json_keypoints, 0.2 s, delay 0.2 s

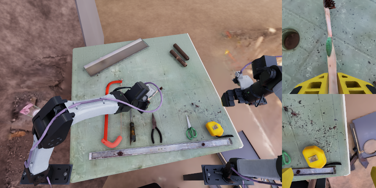R 273 -433 174, 13 1 -99, 7 -100 0, 94. L 342 -40 42, 42 -43 -80, -72 -70 0, 10. Camera -26 -18 782, 49 0 -87, 0 -100 0
{"right": {"points": [257.2, -433.5, 293.0, 269.5, -376.1, 173.9, 276.9, -489.6, 174.3]}, "left": {"points": [291.7, 11.9, 137.9, 331.1, -50.7, 42.3, 353.0, -29.5, 42.2]}}

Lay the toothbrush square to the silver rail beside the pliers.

{"right": {"points": [257.3, -433.5, 293.3, 269.7, -375.8, 174.1, 277.2, -490.0, 174.6]}, "left": {"points": [233.5, 1.1, 150.9, 294.2, -45.3, 57.9, 304.0, -27.9, 57.7]}}
